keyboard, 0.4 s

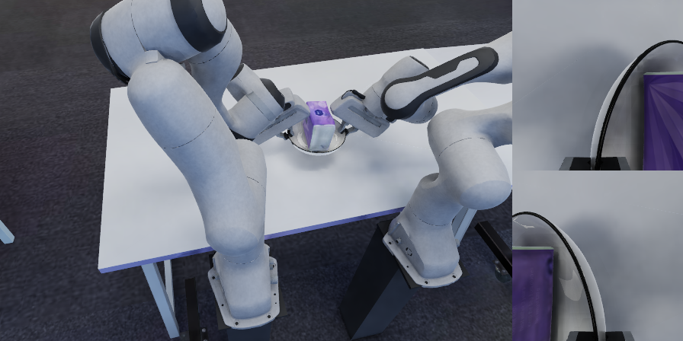R 278 737 827, -58 81 -6, 81 58 8, 6. L 100 738 810, 56 83 7, 82 -56 9, 5. Camera 827, 0 75 67, 100 0 0

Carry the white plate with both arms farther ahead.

R> a45 f3 s13 q1 x6 L> a44 f3 s17 q1 x5
